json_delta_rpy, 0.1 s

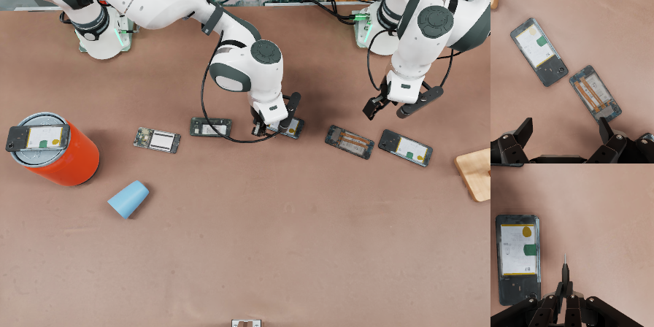R 404 63 75, 11 0 -99, 92 -37 10, 10. L 379 416 158, 5 5 -100, 50 -86 -2, 89. Camera 856 27 1047, -33 -2 -94, 0 100 -2

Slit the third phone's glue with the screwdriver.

{"right": {"position": {"x": -0.2, "y": 0.5, "z": -8.2}, "rotation": {"roll": 0.1, "pitch": 0.0, "yaw": 0.0}, "grip": 0.00}, "left": {"position": {"x": -0.2, "y": -0.4, "z": 0.0}}}
